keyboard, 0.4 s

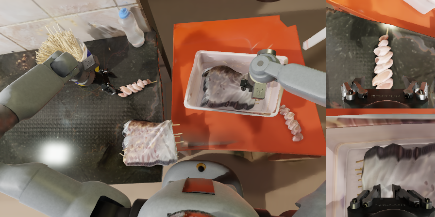R 217 990 339, -2 100 9, -98 -4 20, 23. L -359 871 362, 31 94 13, 39 0 -92, 81. Camera 973, -17 95 26, 98 17 0

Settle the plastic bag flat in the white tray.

R> d1 r1 x1 L> x1
